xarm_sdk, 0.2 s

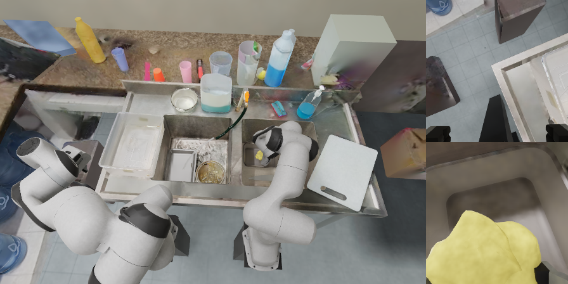R 554 -328 -222, 4 28 -96, 97 -26 -3, 54. L 118 547 313, 0 0 -100, 93 -37 0, 78. Camera -178 -27 1195, 50 3 -87, 6 -100 0
right.set_servo_cartesian([553.9, -327.9, -222.1, -178.0, -16.1, 74.4])
right.set_gripper_position(586)
left.set_servo_cartesian([118.3, 546.7, 312.9, 180.0, 0.2, 68.0])
left.set_gripper_position(850)

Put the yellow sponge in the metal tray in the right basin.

right.set_servo_cartesian([563.6, -329.2, -241.3, -179.9, -16.7, 75.0])
right.set_gripper_position(575)
left.set_servo_cartesian([118.2, 546.6, 313.0, 180.0, 0.1, 68.0])
